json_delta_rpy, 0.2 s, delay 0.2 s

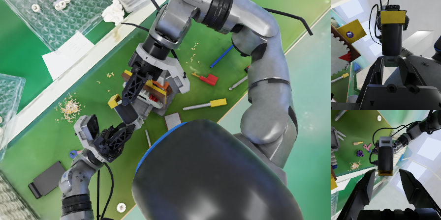R 234 -21 264, -11 81 -57, -38 50 78, 45. L 193 15 218, -12 -87 47, -40 48 78, 26. Camera 91 14 765, 14 -13 -98, -69 -72 0

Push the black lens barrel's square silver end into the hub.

{"left": {"position": {"x": -0.1, "y": -0.1, "z": 0.5}, "grip": 0.00}}
